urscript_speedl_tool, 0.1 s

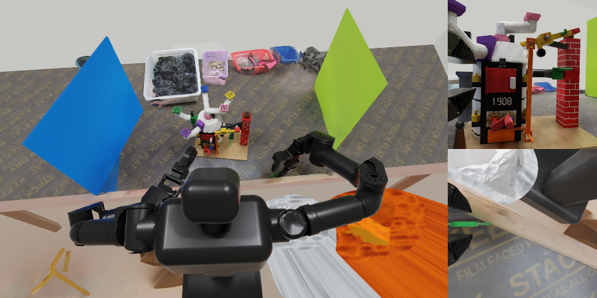R 251 1152 511, -33 92 -19, -50 0 87, 26. L -157 1037 578, 43 1 90, 1 100 -1, 31. Camera 1178, -1 87 49, 100 1 0

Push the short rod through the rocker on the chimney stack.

speedl(in_tool([-0.003, -0.003, 0.025, 0.00, 0.00, 0.00]), a=5) # right
rq_move(181) # right
speedl(in_tool([0.000, 0.000, 0.000, 0.00, 0.00, 0.00]), a=5) # left
rq_move(170) # left
